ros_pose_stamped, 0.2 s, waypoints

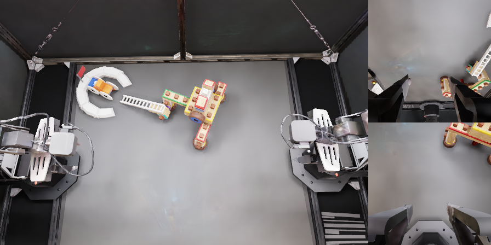R -2 -293 235, -1 42 -91, 100 0 -2, 51. L -3 290 238, -1 -43 -90, 100 -2 0, 56. Camera -146 0 925, 31 0 -95, -3 -100 -1
right_pose: {position: {x: -0.0017, y: -0.2926, z: 0.2348}, orientation: {x: -0.693, y: -0.688, z: -0.148, w: 0.158}}
right_gripper: {position: 0.0505}
left_pose: {position: {x: -0.0026, y: 0.2905, z: 0.2375}, orientation: {x: 0.698, y: 0.682, z: -0.155, w: 0.155}}
left_gripper: {position: 0.0556}

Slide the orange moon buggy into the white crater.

finished: true
